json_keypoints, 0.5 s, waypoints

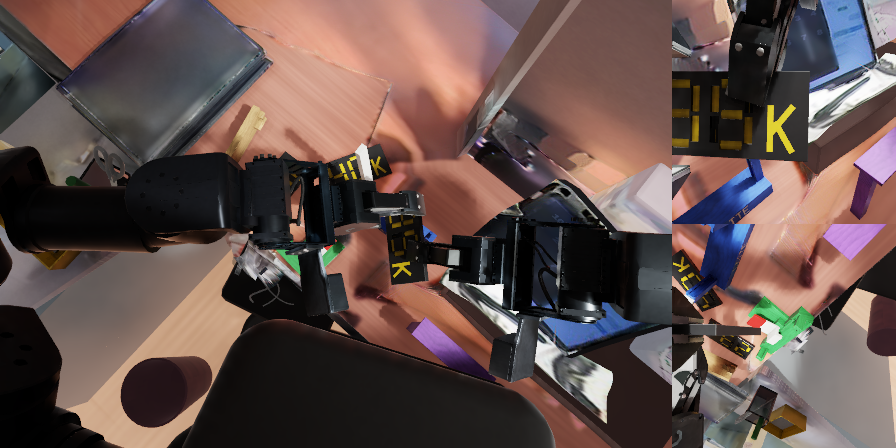R 278 -50 214, 0 67 -74, -30 70 64, 7. L 323 -9 204, 33 -70 -64, -24 59 -77, 77. Camera 154 28 853, 19 6 -98, 31 -95 0
{"right": {"points": [277.6, -130.9, 302.6, 282.2, -59.6, 205.3, 273.9, -40.4, 222.7]}, "left": {"points": [283.7, 74.8, 280.8, 311.7, 20.3, 166.7, 334.8, -37.5, 241.6]}}

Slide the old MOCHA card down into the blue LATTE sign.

{"right": {"points": [277.1, -129.8, 303.6, 280.7, -55.8, 208.7, 274.6, -41.7, 221.5]}, "left": {"points": [270.4, 102.6, 305.5, 298.1, 48.1, 191.2, 321.1, -10.1, 266.4]}}
